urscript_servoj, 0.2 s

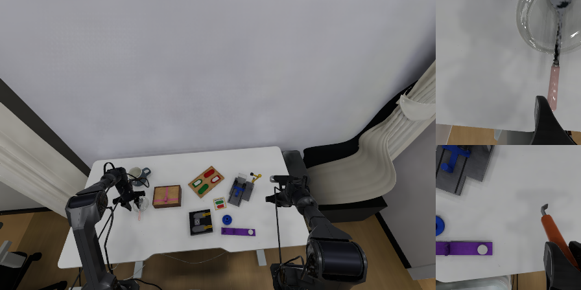R joints -10 82 -39 2 36 -4, 268 -340 232, 25 -2 -97, -11 -99 0, 12. L joints 8 136 -89 -1 65 -6, 363 334 94, -31 -7 -95, 21 -98 0, 33. Camera -44 -66 1058, 61 -4 -79, -9 -100 -2
servoj([-0.1747, 1.4377, -0.6837, 0.0323, 0.6321, -0.0613]) # right
rq_move(225) # right
servoj([0.1351, 2.3738, -1.5589, -0.0167, 1.1333, -0.1012]) # left
rq_move(170) # left

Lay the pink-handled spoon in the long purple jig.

rq_move(255) # right
servoj([0.1270, 2.3692, -1.5421, -0.0272, 1.1501, -0.1045]) # left
rq_move(168) # left
